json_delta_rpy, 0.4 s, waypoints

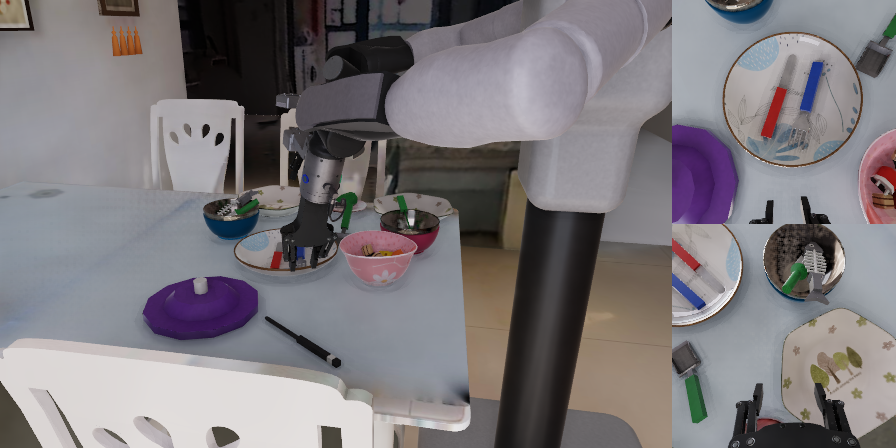R 521 -202 102, 27 37 -89, 81 -59 0, 57. L 424 174 65, 24 -23 -94, -85 -52 -9, 30. Camera 218 936 431, 18 -92 -36, -98 -19 0

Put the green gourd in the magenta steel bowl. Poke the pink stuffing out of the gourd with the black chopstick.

{"right": {"position": {"x": -96.3, "y": -83.8, "z": -23.0}, "rotation": {"roll": 1.3, "pitch": -1.4, "yaw": 2.1}, "grip": 0.82}, "left": {"position": {"x": -49.8, "y": 131.9, "z": -11.5}, "rotation": {"roll": -20.3, "pitch": -8.3, "yaw": 19.4}, "grip": 0.43}}
